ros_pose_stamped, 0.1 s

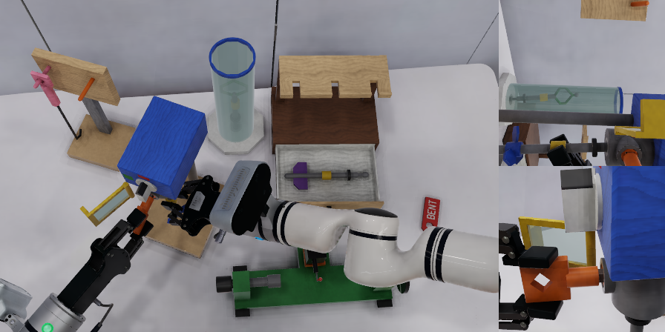R 420 123 134, 40 78 -48, 89 -46 -1, 16. L 362 165 203, 74 -67 3, 5 9 99, 32. Camera 133 33 914, 39 -4 -92, -9 -100 0
right_pose: {position: {x: 0.4205, y: 0.1229, z: 0.1341}, orientation: {x: -0.737, y: -0.445, z: -0.433, w: 0.267}}
right_gripper: {position: 0.0157}
left_pose: {position: {x: 0.3623, y: 0.1650, z: 0.2029}, orientation: {x: 0.623, y: 0.313, z: 0.258, w: 0.669}}
left_gripper: {position: 0.0319}

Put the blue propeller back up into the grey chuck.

right_pose: {position: {x: 0.4206, y: 0.1233, z: 0.1342}, orientation: {x: -0.736, y: -0.445, z: -0.434, w: 0.267}}
right_gripper: {position: 0.0006}
left_pose: {position: {x: 0.3625, y: 0.1652, z: 0.2029}, orientation: {x: 0.623, y: 0.313, z: 0.258, w: 0.669}}
left_gripper: {position: 0.0213}
